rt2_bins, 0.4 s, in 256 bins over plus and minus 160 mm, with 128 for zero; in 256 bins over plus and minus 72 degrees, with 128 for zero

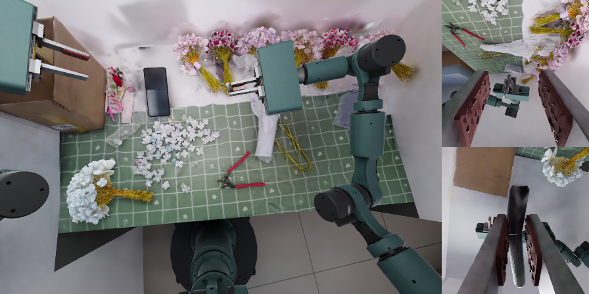R 506 -83 246, -6 98 -20, -97 -10 -20, 10. L 534 222 320, 2 -74 -67, 100 -3 7, 33. Camera 287 -20 661, 19 -5 -98, -8 -100 4

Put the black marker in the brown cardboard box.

0 117 203 152 159 143 118 241 103 66 136 94 134 118 157
